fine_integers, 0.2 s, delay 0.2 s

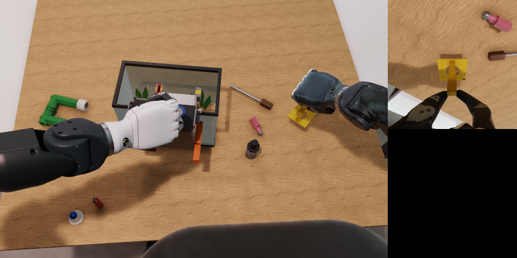R 542 -258 131, 23 -24 -94, 69 73 -2, 10, tips 11 100 172, 12 132 180, -3 97 122, -22 100 124, -41 101 123. L 464 72 260, 77 -10 -62, -14 -99 -1, 27, tips -10 96 175, -10 142 186, 4 98 123, 23 100 124, 41 103 123. Camera 109 34 886, 45 -2 -89, -5 -100 0
54228,-25787,13069,10374,26272,-2028,970,1092,9950,17199,1154,13232,18047,-315,9700,12217,-2248,9960,12414,-4110,10117,12345,46380,7233,25971,27753,-1984,13367,2742,-972,9649,17468,-1031,14228,18602,374,9803,12281,2301,10038,12394,4147,10274,12316

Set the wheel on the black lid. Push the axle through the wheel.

54433,-20927,18976,9397,26253,-1608,0,1093,9927,17207,1154,13225,18045,-315,9700,12216,-2248,9960,12414,-4109,10118,12338,45100,11437,26893,27941,-640,13867,3228,-970,9695,17454,-1029,14152,18592,374,9803,12280,2301,10038,12394,4144,10277,12304
